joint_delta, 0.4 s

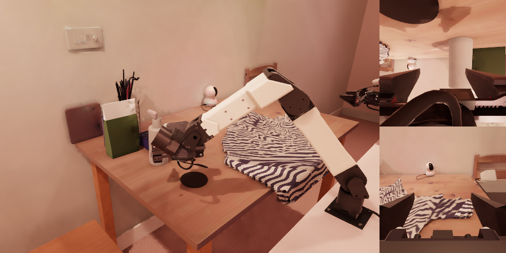R joints 2 2 0 -1 0 1, 243 -293 184, 100 4 -5, 4 -100 -2, 88. L joints 39 130 93 -20 59 52, 481 514 94, 76 -48 -45, 52 85 -3, 88. Camera -137 1023 516, 68 -63 -39, -68 -73 0

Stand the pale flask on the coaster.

L491530416892532243499
